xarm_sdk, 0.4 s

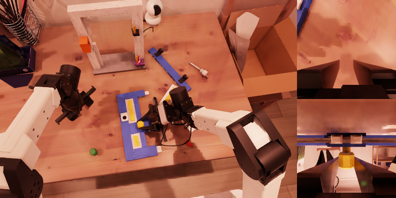R 359 -12 44, -4 94 -34, -100 -4 0, 26. L 443 201 58, 7 -1 -100, -61 79 -5, 28. Camera 152 -4 752, 40 -7 -91, -16 -99 0
right.set_servo_cartesian([358.5, -11.7, 44.5, -180.0, 70.3, -87.7])
right.set_gripper_position(250)
left.set_servo_cartesian([442.5, 200.7, 58.2, -177.4, 2.9, -142.2])
left.set_gripper_position(271)

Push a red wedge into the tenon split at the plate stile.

right.set_servo_cartesian([361.2, -17.3, 25.5, -183.3, 66.2, -93.3])
right.set_gripper_position(0)
left.set_servo_cartesian([439.9, 209.7, 56.9, -179.3, 3.3, -141.6])
